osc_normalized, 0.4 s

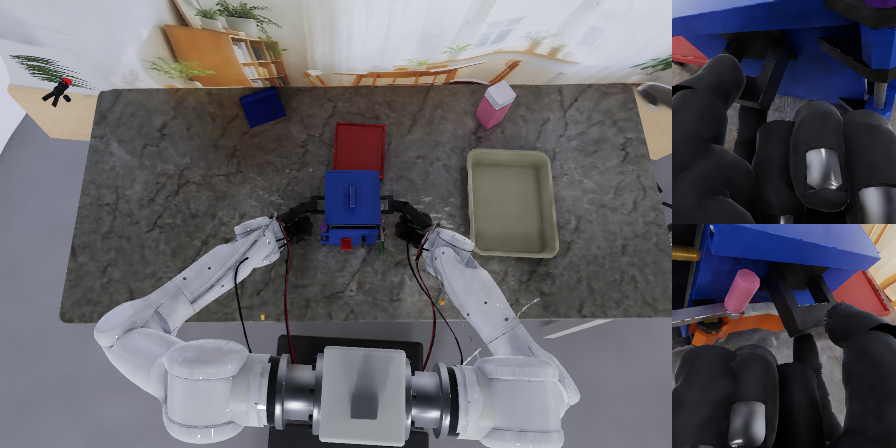R 473 -95 83, 84 55 2, 0 -3 100, 16, tips -6 -130 209, 1 -148 195, -25 -123 111, 3 -113 108, 6 -116 93. L 466 119 83, 88 -47 2, 0 -3 -100, 9, tips 25 145 192, 31 157 180, -4 137 98, 19 125 96, 23 129 78. Camera -14 32 1277, 34 2 -94, 4 -100 0

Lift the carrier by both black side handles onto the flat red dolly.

[0.000, 0.062, 0.000, 0.000, 0.000, 0.000, 0.68, 0.000, 0.000, 0.000, 0.000, 0.000, 0.000, 0.000, 0.000, 0.000, 0.000, 0.000, 0.000, 0.000, 0.000, 0.000, 0.000, 0.000, 0.000, 0.000, 0.000, 0.000, 1.00, 0.000, 0.000, 0.000, 0.000, 0.000, 0.000, 0.000, 0.000, 0.000, 0.000, 0.000, 0.000, 0.000, 0.000, 0.000]
